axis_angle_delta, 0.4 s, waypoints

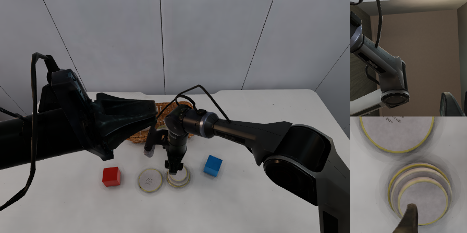R 318 3 95, 6 5 -100, 98 -18 5, 75. L 178 48 490, 22 -98 2, -4 1 100, 14. Camera 5 16 688, 64 -3 -77, -5 -100 0

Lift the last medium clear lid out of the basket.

right position: 8.1 2.9 2.0; rotation: 0.43 -0.28 -0.86 32.0; gripper: 2.0
left rotation: -0.27 0.92 -0.27 0.1; gripper: 1.5
